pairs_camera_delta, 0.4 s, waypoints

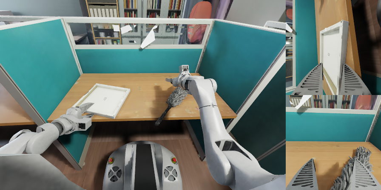R 238 -117 858, -1 -21 98, 100 -2 0, 119. L -310 87 697, 14 -20 97, -9 97 21, 61. Base. Camera 561, 2 -78 -62

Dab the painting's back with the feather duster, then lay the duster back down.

R: position x=+0 y=+0 z=+0 | L: position x=-8 y=-7 z=-49 rotation rx=-1.4 ry=+1.3 rz=-2.5 grip=+4 | base forward=+0 left=+0 turn_left=+0.0
